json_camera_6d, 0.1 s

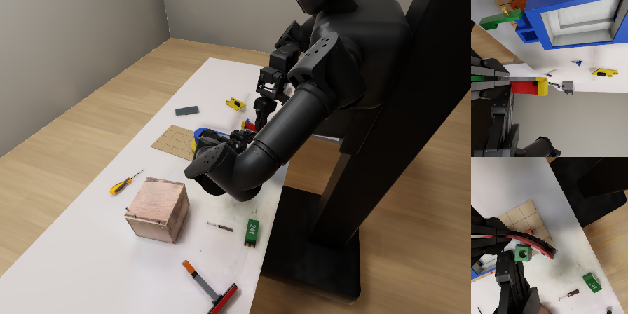R 102 -125 1011, -18 84 51, -73 24 -65, 4. L 66 -90 999, 56 -34 75, 14 -86 -49, 7. Camera 851, 0 -68 -73
{"right": {"position": [0.102, -0.125, 1.011], "rotation": [0.664, 0.489, -0.565, -0.725, 0.240, -0.645], "gripper": 0.004}, "left": {"position": [0.066, -0.090, 0.999], "rotation": [-0.814, -0.384, 0.435, 0.141, -0.859, -0.493], "gripper": 0.007}}

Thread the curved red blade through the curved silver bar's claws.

{"right": {"position": [0.103, -0.124, 1.010], "rotation": [0.652, 0.497, -0.573, -0.736, 0.231, -0.636], "gripper": 0.000}, "left": {"position": [0.067, -0.090, 0.998], "rotation": [-0.811, -0.386, 0.439, 0.140, -0.858, -0.494], "gripper": 0.000}}
